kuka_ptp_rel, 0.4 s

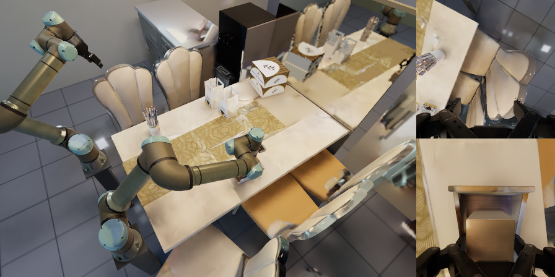R joints 80 -47 67 -110 -89 -179, 767 -289 74, -1 1 -100, -17 -98 -1, 78. L joints 116 -116 94 -89 -92 3, 275 565 475, 32 13 -94, -39 92 0, 87. Camera 204 -728 1212, 34 51 -79, 84 -55 0

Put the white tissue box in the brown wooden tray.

R: PTP_REL {A1 -0.01, A2 -0.99, A3 -1.43, A4 2.42, A5 0.00, A6 -0.01}
R: GRIP(78.3)
L: GRIP(87.6)
